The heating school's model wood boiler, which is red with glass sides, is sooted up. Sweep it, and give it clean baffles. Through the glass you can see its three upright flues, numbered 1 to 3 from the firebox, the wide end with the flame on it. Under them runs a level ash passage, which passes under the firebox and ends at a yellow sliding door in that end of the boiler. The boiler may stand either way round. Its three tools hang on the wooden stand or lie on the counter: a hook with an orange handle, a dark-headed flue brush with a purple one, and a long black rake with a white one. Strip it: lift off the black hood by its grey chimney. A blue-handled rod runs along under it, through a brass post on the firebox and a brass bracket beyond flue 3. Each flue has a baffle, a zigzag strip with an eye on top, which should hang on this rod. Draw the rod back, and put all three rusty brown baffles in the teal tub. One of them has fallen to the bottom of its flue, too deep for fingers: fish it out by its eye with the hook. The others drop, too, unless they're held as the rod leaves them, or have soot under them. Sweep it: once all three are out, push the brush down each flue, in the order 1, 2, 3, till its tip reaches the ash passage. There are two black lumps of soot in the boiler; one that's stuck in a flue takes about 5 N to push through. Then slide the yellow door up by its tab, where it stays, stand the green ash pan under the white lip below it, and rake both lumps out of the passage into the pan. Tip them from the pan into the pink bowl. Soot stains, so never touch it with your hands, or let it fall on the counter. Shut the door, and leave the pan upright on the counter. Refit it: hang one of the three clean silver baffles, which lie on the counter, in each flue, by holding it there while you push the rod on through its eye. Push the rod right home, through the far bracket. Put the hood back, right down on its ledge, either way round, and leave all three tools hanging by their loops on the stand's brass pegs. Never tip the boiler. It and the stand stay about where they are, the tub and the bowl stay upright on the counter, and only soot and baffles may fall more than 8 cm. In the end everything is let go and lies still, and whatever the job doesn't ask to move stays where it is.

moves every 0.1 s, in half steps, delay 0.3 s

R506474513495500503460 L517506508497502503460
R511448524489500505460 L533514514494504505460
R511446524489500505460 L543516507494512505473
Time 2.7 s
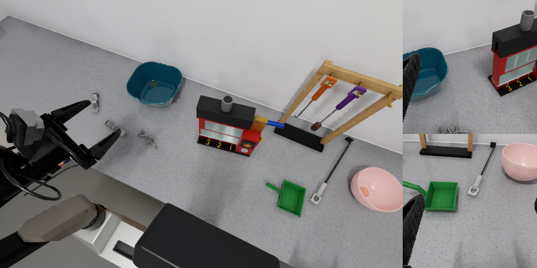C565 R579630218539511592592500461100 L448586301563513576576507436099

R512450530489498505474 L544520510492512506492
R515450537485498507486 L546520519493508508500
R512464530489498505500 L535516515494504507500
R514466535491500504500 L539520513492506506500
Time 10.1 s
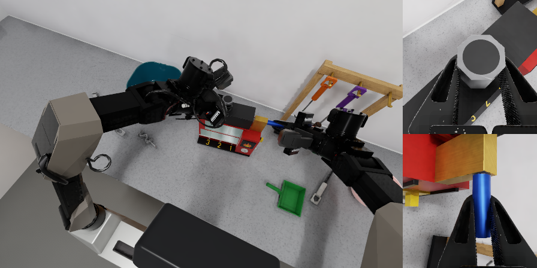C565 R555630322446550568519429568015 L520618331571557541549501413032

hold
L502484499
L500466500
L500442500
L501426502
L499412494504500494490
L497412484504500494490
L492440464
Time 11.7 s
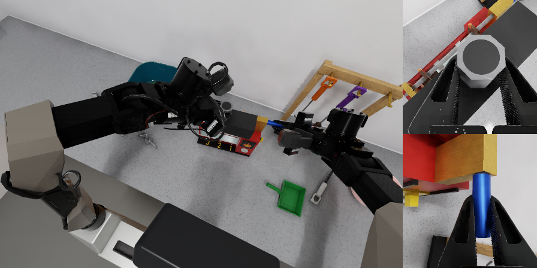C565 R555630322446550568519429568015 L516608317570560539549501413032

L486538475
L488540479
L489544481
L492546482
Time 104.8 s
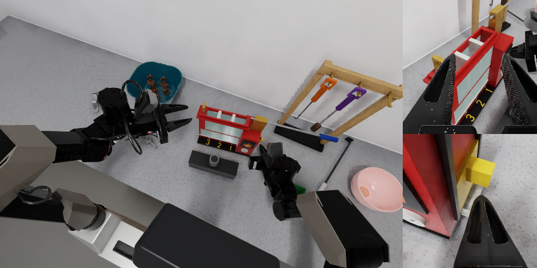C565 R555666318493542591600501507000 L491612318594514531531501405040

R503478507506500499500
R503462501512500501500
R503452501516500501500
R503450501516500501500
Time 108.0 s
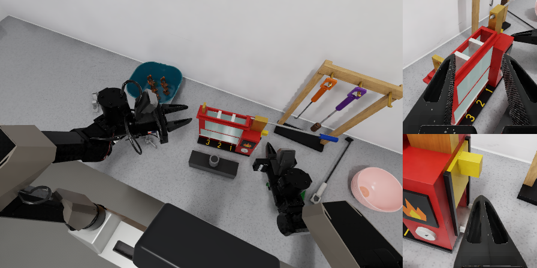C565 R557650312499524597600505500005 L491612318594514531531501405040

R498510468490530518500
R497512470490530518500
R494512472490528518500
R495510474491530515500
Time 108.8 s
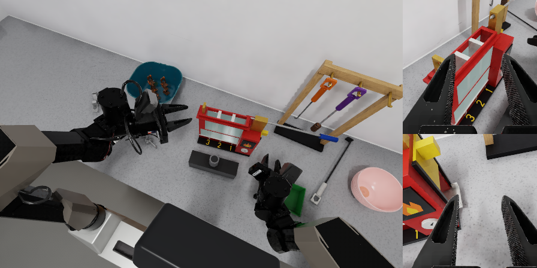C565 R558650299535535587583531454039 L491612318594514531531501405040

R493508479493530514500
R493508481491530515500
R493506481491530515500
R495504480491530515500
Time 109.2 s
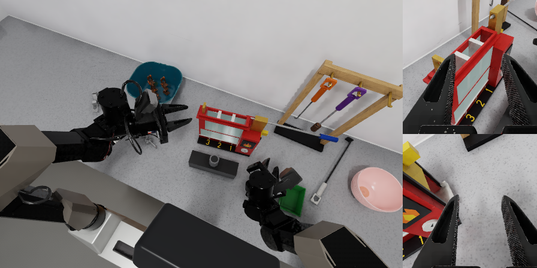C565 R558651295549543576565540435039 L491612318594514531531501405040

R493506481491530515500
R495508480491530515500
R493510481489528514500
R494512478487528515500
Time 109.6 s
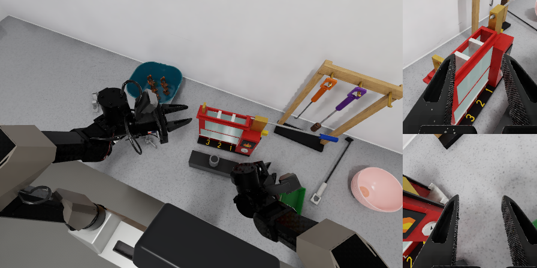C565 R557651290559553561541546421039 L491612318594514531531501405040

R493512481488528517500
R496512482490528516500
R498514481490530518500
R500516480490530518500
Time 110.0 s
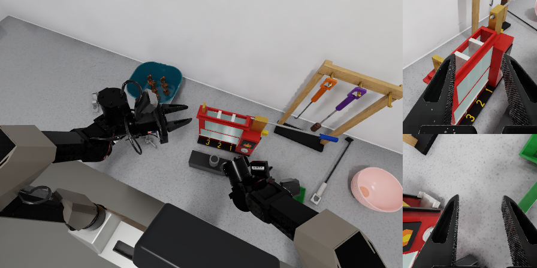C565 R557652286563563545514548413039 L491612318594514531531501405040

R501516482490530516500
R502516481490530516500
R503516483490528516500
R505516482491526515500
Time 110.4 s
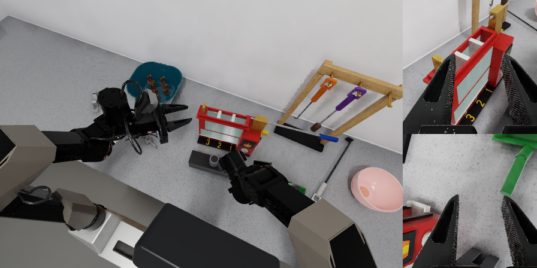C565 R555654283561574529488545412039 L491612318594514531531501405040

R505514487493520510500
R505514487493518510500
R503516483492522512500
R506512484492520510500
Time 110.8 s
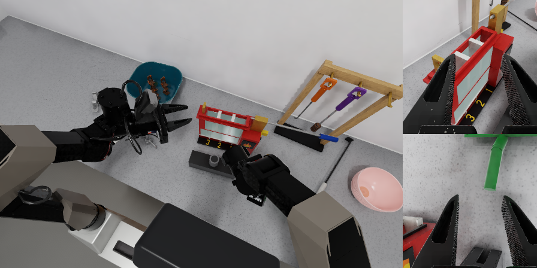C565 R555656280555582516465540415039 L491612318594514531531501405040

R507508490493510503500
R505506496
R502508495
R502508495
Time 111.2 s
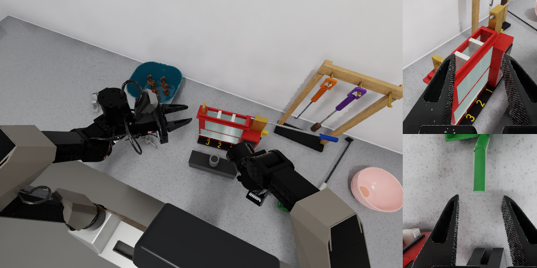C565 R555657278549587507451534420039 L491612318594514531531501405040

R504506494
R504506494
R502506495
R500504496
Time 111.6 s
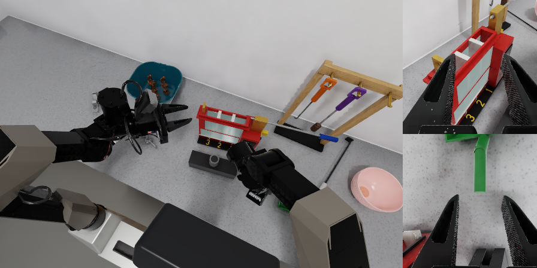C565 R555658278549587506450534420039 L491612318594514531531501405040

hold
hold
hold
R507512501500500500486
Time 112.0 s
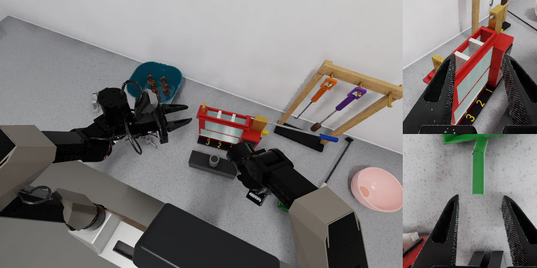C565 R555658278550587505450533420039 L491612318594514531531501405040

R513526500500500500486
R521532502500500500493
R521530502
R513518500
R511516499
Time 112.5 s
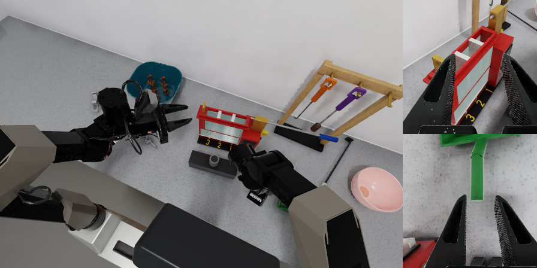C565 R557662277550587505450533420026 L491612318594514531531501405040

R512518501
R514518502
R510510502
R507508501
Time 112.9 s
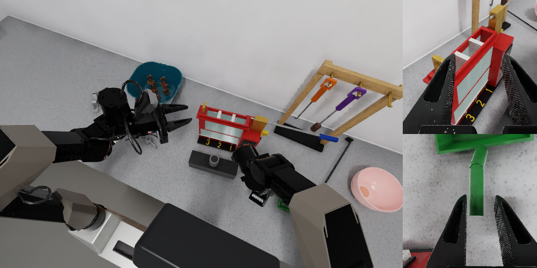C565 R559666277550587505450533420026 L491612318594514531531501405040

R507510501
R509512500
R510514502
R507514501
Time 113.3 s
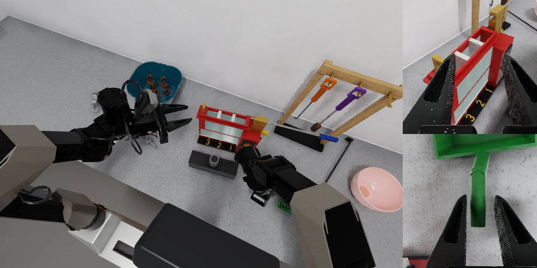C565 R561668278550587505450533420026 L491612318594514531531501405040

R505508502500500500473
R503502501500498500473
R501500502500500500486
R501500502500500500487
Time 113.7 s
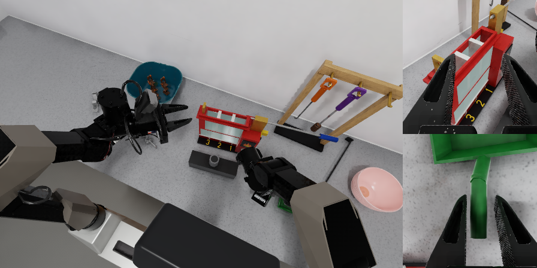C565 R562671278550587505450533420020 L491612318594514531531501405040

R501500502500500500487
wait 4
R501472502500496500490
R500444504500492500490
R500452513503478501490
R500472520505466502490
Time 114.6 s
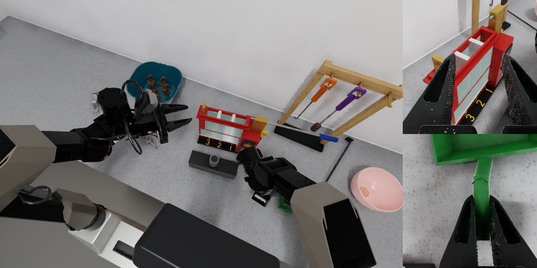C565 R562670278550587504451532419014 L491612318594514531531501405040

R502492514503462501490
R503496512502462499490
R504498514502464499490
R502494514502466499490
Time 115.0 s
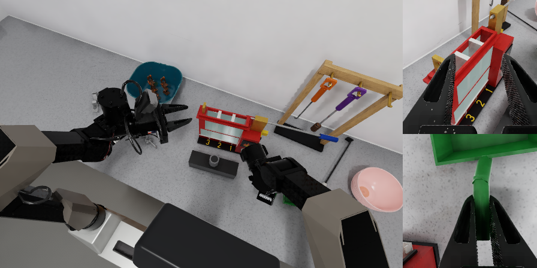C565 R562664281547587513466532411014 L491612318594514531531501405040

R502494514502466499490
R502496514503464501490
R505496515503464501490
R507496515503466501490
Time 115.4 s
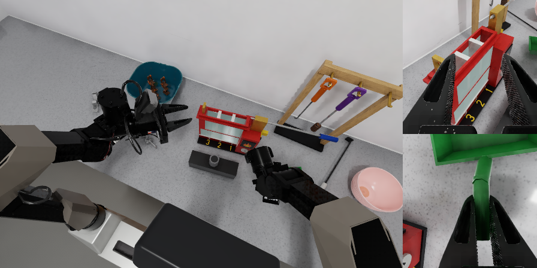C565 R563665284542587525493531405014 L491612318594514531531501405040

R505496515503466501490
R504494514502464499490
R504494514502464499490
R505494515503466501490
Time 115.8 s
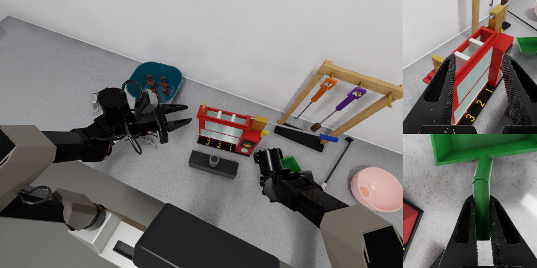C565 R563665287533588535519530407014 L491612318594514531531501405040

R505496515504466500490
R505494515504466500490
R505496515503464501490
R506494517502464499490
